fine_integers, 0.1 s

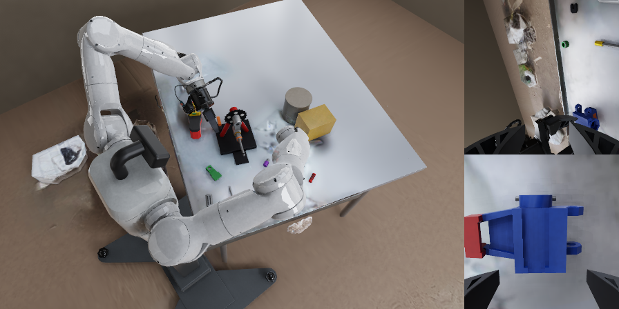R 475 -122 100, -1 0 -100, -98 19 1, 68. L 333 114 266, -10 -86 -50, 29 45 -84, 42. Camera -6 -449 1199, 30 41 -86, 81 -59 0
47548,-12165,9968,19939,-24221,-46,6792,33296,11426,26613,4649,26238,-15457,4240

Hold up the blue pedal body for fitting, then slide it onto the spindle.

47713,-12344,9716,19928,-24242,23,6832,33293,11401,26637,4653,26245,-15447,4296
